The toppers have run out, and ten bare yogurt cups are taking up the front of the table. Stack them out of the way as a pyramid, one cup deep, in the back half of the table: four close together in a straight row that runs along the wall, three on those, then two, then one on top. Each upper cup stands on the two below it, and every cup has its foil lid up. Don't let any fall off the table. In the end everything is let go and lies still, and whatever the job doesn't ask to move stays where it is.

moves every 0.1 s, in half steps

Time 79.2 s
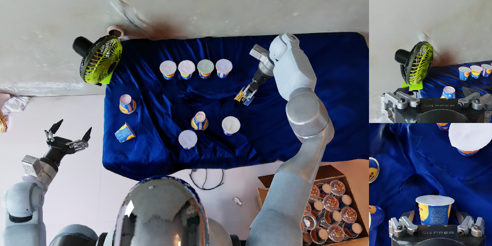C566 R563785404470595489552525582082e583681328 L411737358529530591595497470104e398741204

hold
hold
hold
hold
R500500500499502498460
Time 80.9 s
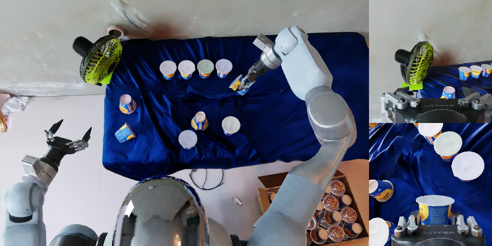C566 R555769408459591501552523583057e593672322 L411737358529530591595497470104e398741204

R446478520514502521490
R439476526520504525490
R457488511511502517490e516498489
R453488510513500517490e516502489
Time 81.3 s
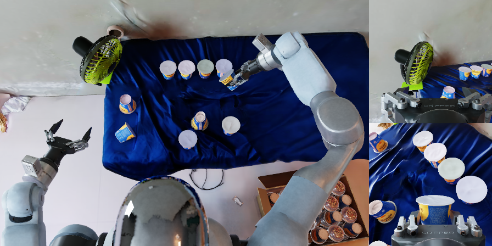C566 R545765413446583512551520584057e597673319 L411737358529530591595497470104e398741204

R449482524521502521490
R435480521523504529490
R435486519523504529490
R434486517523504529490
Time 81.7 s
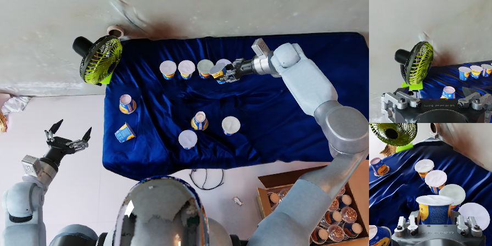C566 R533761419433568528550514585057e603677315 L411737358529530591595497470104e398741204

R437486519522504527490
R439488518522504527490
R437486521523504529490
R437488521522506527490
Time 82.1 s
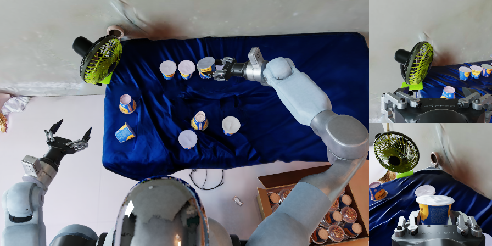C566 R521757424423548542552509585057e604686314 L411737358529530591595497470104e398741204

R436488523522506527490e495560497
R429488521522506527490e486566502
R432490524522508527490
R458496512513504515490
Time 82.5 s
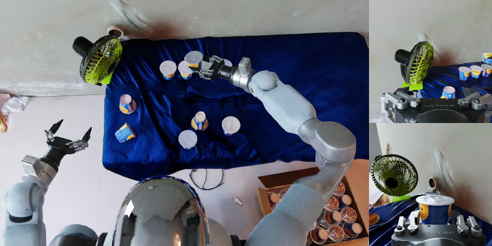C566 R508755429418526552554505584057e601697315 L411737358529530591595497470104e398741204

R459502516512504513490
R455494530518506518490
R449506517513502515490
R468512518509504510490
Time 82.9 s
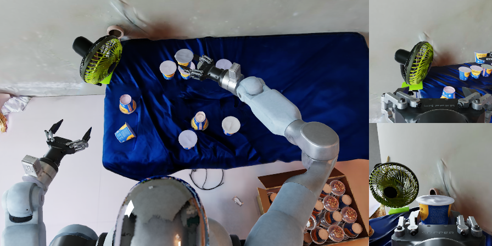C566 R499755433418513555556502583057e595704318 L411737358529530591595497470104e398741204

R480510523507506508490
R479514514504504507490
R483510513506502505490
R489508512505502503490
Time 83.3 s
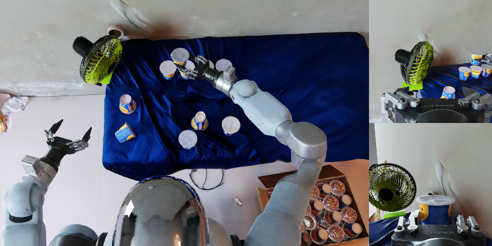C566 R495758435419507558558501582057e589709320 L411737358529530591595497470104e398741204

R490506509503502503490
R490506509503502503490e483524499
R488504510504502505490e483526499
R490504507
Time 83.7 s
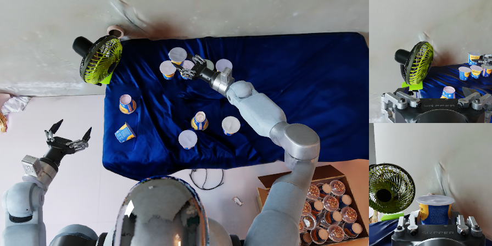C566 R492759437419504558559500581057e586713320 L411737358529530591595497470104e398741204

R493504506
R497500505
hold
hold
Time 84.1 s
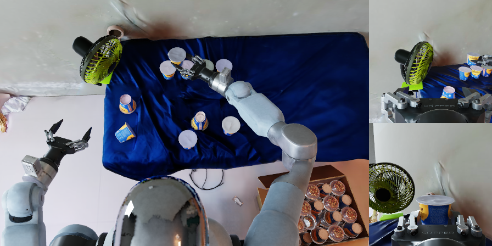C566 R492760438419504559559500581057e584714320 L411737358529530591595497470104e398741204

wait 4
R500510500
R500520500
R500524500
R502518501
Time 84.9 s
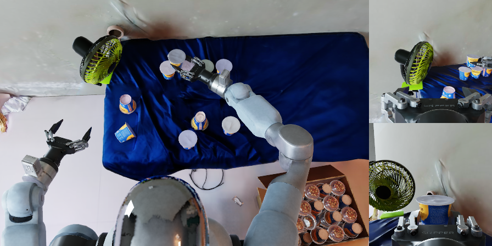C566 R492763437419504559559500581057e583716320 L411737358529530591595497470104e398741204

R502514501502500501490
R502516501e488522495
R502520501
R503516503
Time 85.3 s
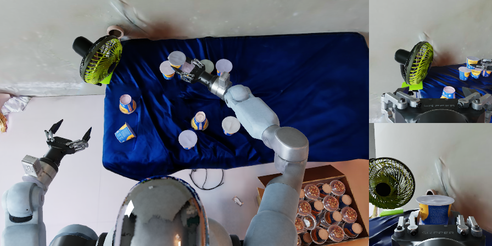C566 R492766438419502558559500581057e580719320 L411737358529530591595497470104e398741204

R501508502
hold
hold
hold
hold
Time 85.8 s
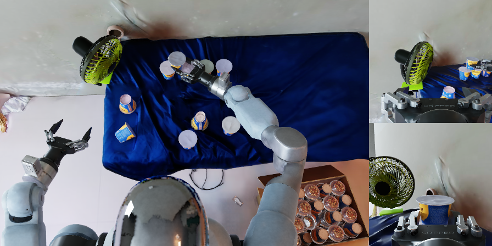C566 R492766438419502559559500581057e580719320 L411737358529530591595497470104e398741204

R500500500500500500526
R500500500500500500526
R500500500500500500522
R499502498500500500508
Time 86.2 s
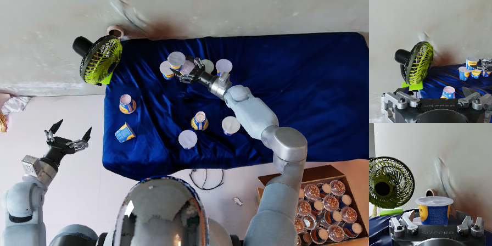C566 R492766438419502559559500581081e580719320 L411737358529530591595497470104e398741204

hold
hold
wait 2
R521500486
R540498472
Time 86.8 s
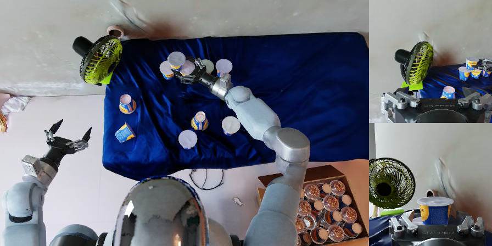C566 R495766436419502559559500581082e583719319 L411737358529530591595497470104e398741204

R553494461497500497500
R547488453496498495500
R536482458e560488462
R520484448496498495500e560486457
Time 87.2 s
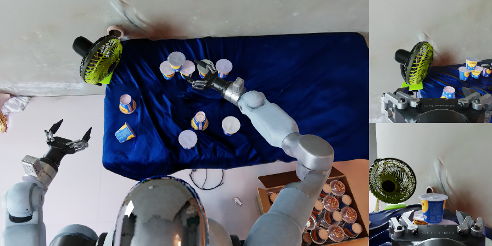C566 R505764428420506559559499581082e597714311 L411737358529530591595497470104e398741204

R512488436491498492500
R508486427491496490500
R503484424492496488500
R500488421490496486500
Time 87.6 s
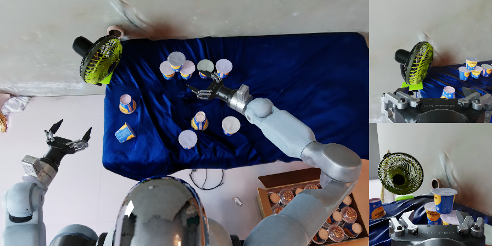C566 R509763414420517558559500581082e609707302 L411737358529530591595497470104e398741204

R497488428490496486500
R497488428491496484500e541474455
R499490425489496483500e540476451
R497488434490496488500
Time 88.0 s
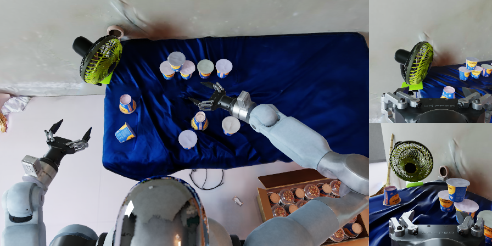C566 R510762400423532555557499582082e618701292 L411737358529530591595497470104e398741204

R497488434490496486500
R504492430489496483500
R500490437491496484500
R500494435489496484500
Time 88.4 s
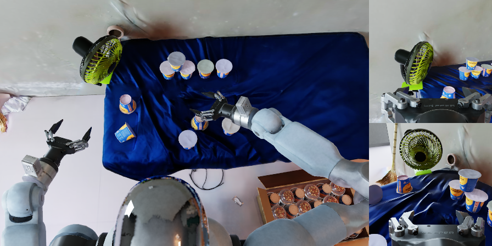C566 R512762387426545550556499583082e623695285 L411737358529530591595497470104e398741204

R502496429489496483500
R504496436491498484500e515488466
R500496435492496486500e513492467
R502498430489496484500
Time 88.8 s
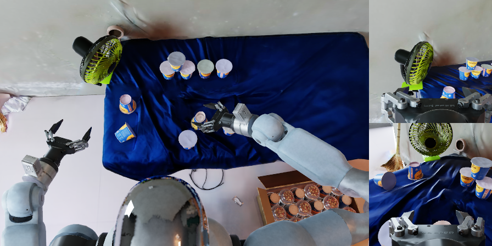C566 R513763373432558545555499584082e626692279 L411737358529530591595497470104e398741204

R504498434490498486500
R502496435492498488500
R501504433492496486500
R500504437492496488500
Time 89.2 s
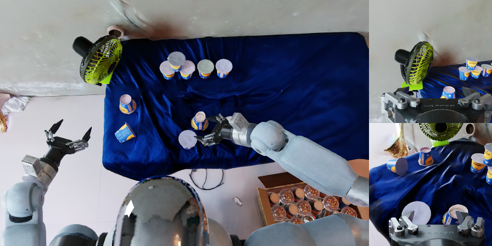C566 R515763360438568540553499585082e628689274 L411737358529530591595497470104e398741204

R500502458494498493500
R496512472497500497500
R494522479496500495500
R493526475494498495500
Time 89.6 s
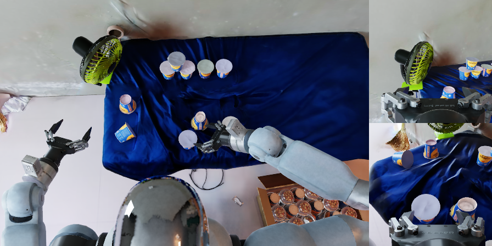C566 R514766354441571538553499585082e628689273 L411737358529530591595497470104e398741204

R492520481
R495518485497500497500
R496516487
R494514487
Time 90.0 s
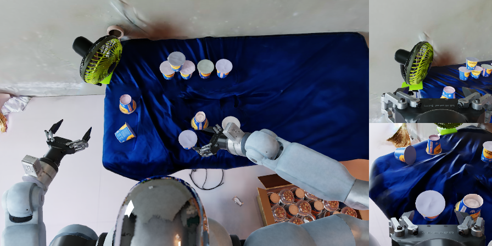C566 R513769352442572537553500585082e628689274 L411737358529530591595497470104e398741204

R496514487497498497500
R496514487e497492511
R497510490e498488509
R499504496
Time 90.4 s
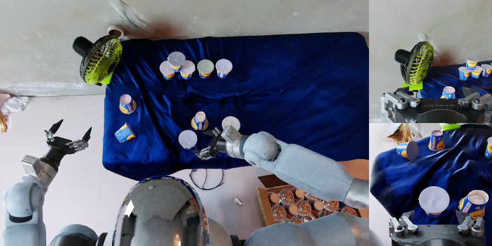C566 R513771350442574535552500585082e628688275 L411737358529530591595497470104e398741204

hold
hold
hold
hold
R484520509500500500514
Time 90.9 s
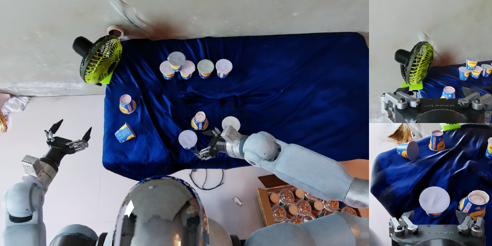C566 R512772351442574536552500585084e627689276 L411737358529530591595497470104e398741204

R472536517500500500514
R473542514498500499510
R490526509
R492520507
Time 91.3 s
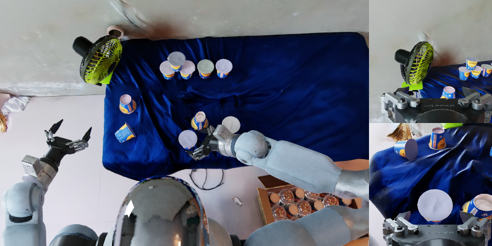C566 R507777353443574535552500585096e625692283 L411737358529530591595497470104e398741204

R488522508
R487524506
R491520505e490494524
R493518504e492490521
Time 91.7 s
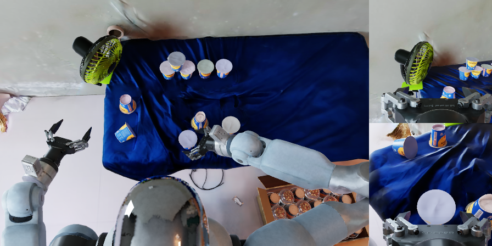C566 R504781354442574535552500585096e622693287 L411737358529530591595497470104e398741204

R496512507
R496512507
R493512506
R495512504
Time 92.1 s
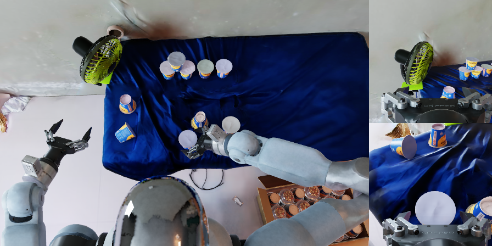C566 R503783356443574535552500585096e621693290 L411737358529530591595497470104e398741204

R498508501
R502506499e497492505
R501504498e499492504
hold
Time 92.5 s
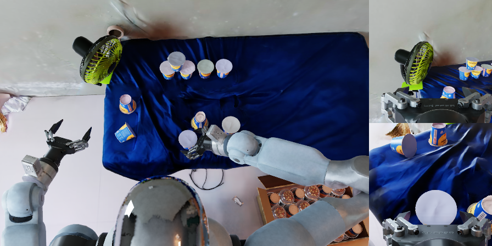C566 R503784356443574535552500585096e621693291 L411737358529530591595497470104e398741204

hold
hold
hold
R501500502500500500460
R501500502500500500460
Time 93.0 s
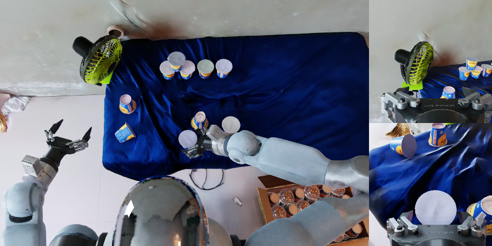C566 R503784356443574535552500585078e621693291 L411737358529530591595497470104e398741204

R500502500500500500460
R500502500500500500470
R500500500500500500470
R500500500500500500470
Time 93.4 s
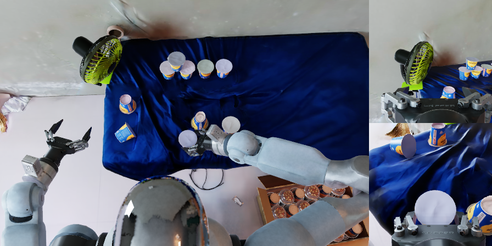C566 R503784356443574535552500585070e621692291 L411737358529530591595497470104e398741204

R500476500
R500452500
R499426519502502501490
R501416533502504501490
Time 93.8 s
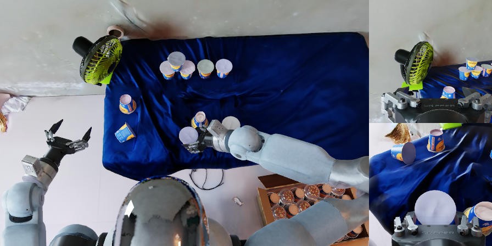C566 R503774357444575535553501585070e622689290 L411737358529530591595497470104e398741204

R508434554502506501490
R509458566502506501490
R515472573502508499490e486476529
R509478552e490472522
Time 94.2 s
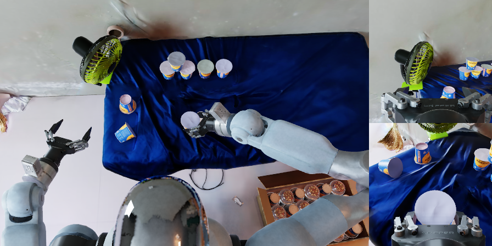C566 R505766369445574538557500582070e620685293 L411737358529530591595497470104e398741204

R511482553502506499490
R512486561499508498490
R516480575501508498490
R509480552
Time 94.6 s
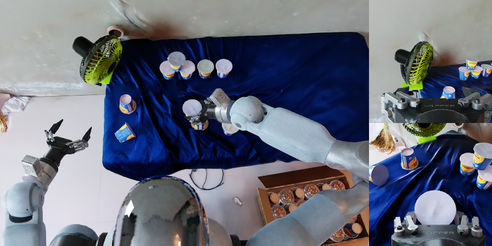C566 R507764380447575540561500580070e617683298 L411737358529530591595497470104e398741204

R511484553501508502490e487474520
R512484563501510502490e481470528
R519480578502510499490
R513486550502506499490
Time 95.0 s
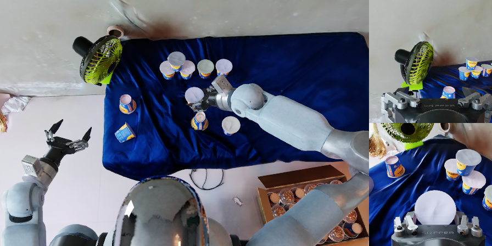C566 R509761392449575543565500576070e614679303 L411737358529530591595497470104e398741204

R511488551502508499490
R510484564500510500490e477476528
R514480577502510499490e472470533
R516486554502506499490
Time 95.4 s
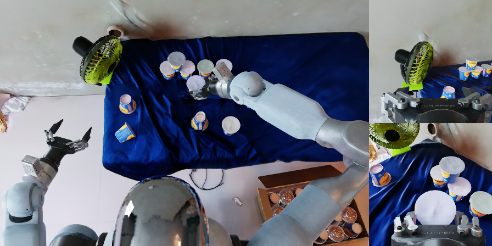C566 R511758403452575546569500572070e609675308 L411737358529530591595497470104e398741204

R515490550500506500490
R514490563500508500490
R514484575502510499490e467478531
R511486551502508501490e475472522
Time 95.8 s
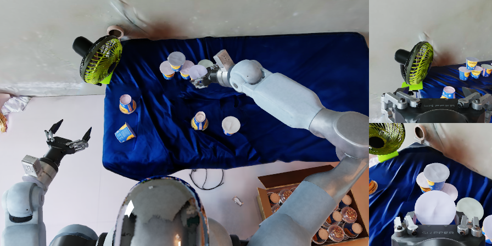C566 R513757415454575548573501568070e605673313 L411737358529530591595497470104e398741204

R513490552502506499490
R513498565500506500490
R511496572502508499490
R511498551502506499490
